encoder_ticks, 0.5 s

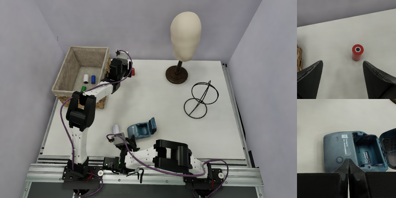R joints 86 124 76 -35 79 56, 183 61 57, 98 -3 -20, 6 -90 44, 0. L joints -18 126 91 17 -7 0, 606 129 121, 93 -17 -32, -20 -98 -5, 64. Camera -134 -28 991, 51 1 -86, 2 -100 0
3029,3460,2913,1649,2948,2685,0,1838,3485,3082,2237,1963,2049,64

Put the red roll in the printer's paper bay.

3022,3478,2904,1655,2879,2686,0,1835,3552,3047,2411,2018,2047,65
